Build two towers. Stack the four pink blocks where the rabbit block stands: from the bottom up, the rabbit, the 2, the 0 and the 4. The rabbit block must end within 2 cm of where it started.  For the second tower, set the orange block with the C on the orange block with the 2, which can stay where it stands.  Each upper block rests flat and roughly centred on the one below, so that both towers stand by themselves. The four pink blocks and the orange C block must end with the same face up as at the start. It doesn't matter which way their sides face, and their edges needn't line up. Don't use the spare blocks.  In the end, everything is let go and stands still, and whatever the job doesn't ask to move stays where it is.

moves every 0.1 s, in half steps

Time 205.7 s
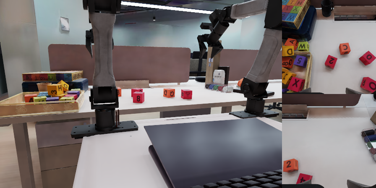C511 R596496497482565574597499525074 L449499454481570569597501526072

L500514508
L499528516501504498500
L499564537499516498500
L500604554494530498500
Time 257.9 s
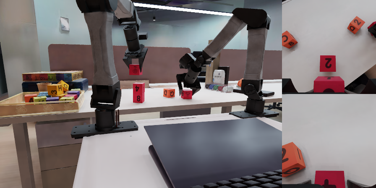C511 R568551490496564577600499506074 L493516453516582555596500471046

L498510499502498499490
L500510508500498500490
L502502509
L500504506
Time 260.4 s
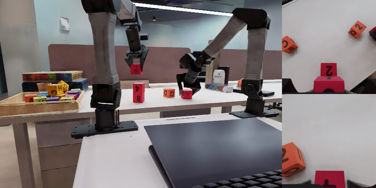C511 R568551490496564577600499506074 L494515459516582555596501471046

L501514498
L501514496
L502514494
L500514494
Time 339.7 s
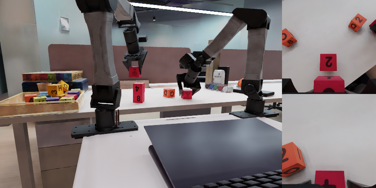C511 R568551490496564577600499506074 L492518452516583554596501471046

hold
L503482509
L506462516
L508448523
L507436525
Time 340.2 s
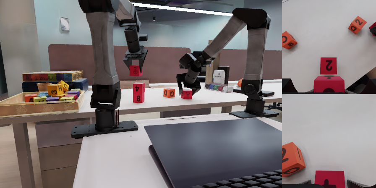C511 R568551490496564577600499506074 L493516456516583554596501471046

L506474521
L504518514
L503536505493500502490
L501534504
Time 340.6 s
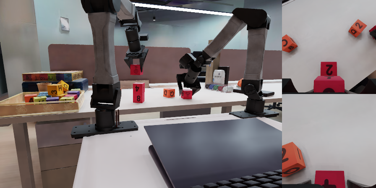C511 R568551490496564577600499506074 L494517458516583553596501471046

L501516504
L503502505
L503496505
L503498503
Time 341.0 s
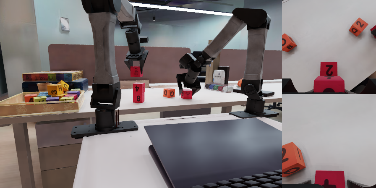C511 R568551490496564577600499506074 L494518458516583553596501471046

hold
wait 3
L496466486504498499490
L494434471509498498490
L493428462509498498490
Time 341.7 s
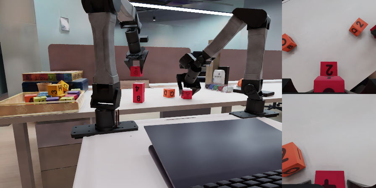C511 R568551490496564577600499506074 L494518458516583553596501471046

L492424456509498498490
L495458467509498498490
L495498474507498498490
L496514480
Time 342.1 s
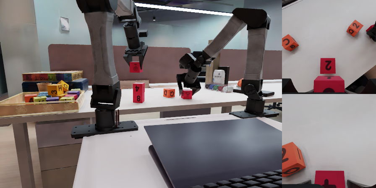C511 R568551490496564577600499506074 L493514453517582555595501470046

L496516484504498499490
L500508500502496499490
L502510509500496500490
L502504509
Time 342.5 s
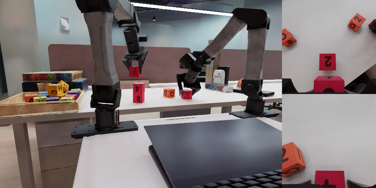C511 R568551490496564577600499506074 L493518452516583554595501470046

L503504505
hold
L501496502
hold
hold
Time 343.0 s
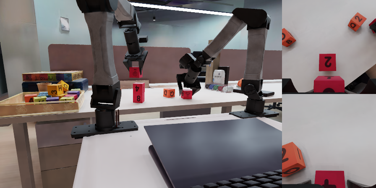C511 R568551490496564577600499506074 L493519452516583553595500470046

hold
hold
hold
hold
